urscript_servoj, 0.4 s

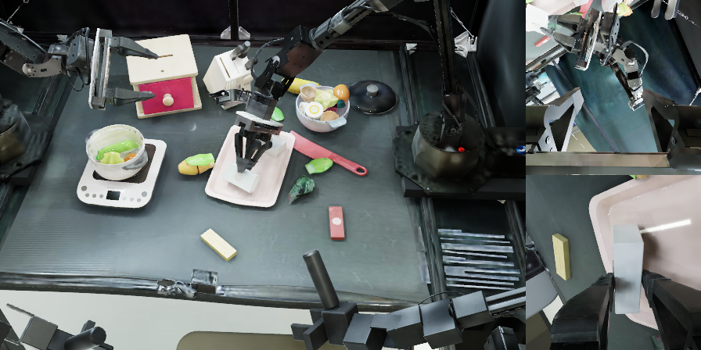R joints -13 17 31 64 45 -29, -54 -59 46, -57 36 -73, 62 -39 -68, 21. L joints 0 -30 70 -7 -33 36, 24 122 219, 6 -99 -15, 86 -2 51, 69. Camera -916 -147 980, 67 4 -74, 5 -100 -1
servoj([-0.2314, 0.2918, 0.5379, 1.1144, 0.7872, -0.5060]) # right
rq_move(177) # right
servoj([0.0070, -0.5231, 1.2169, -0.1172, -0.5807, 0.6370]) # left
rq_move(0) # left

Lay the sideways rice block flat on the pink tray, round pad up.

servoj([-0.2358, 0.3123, 0.5436, 1.1464, 0.7983, -0.5469]) # right
rq_move(240) # right
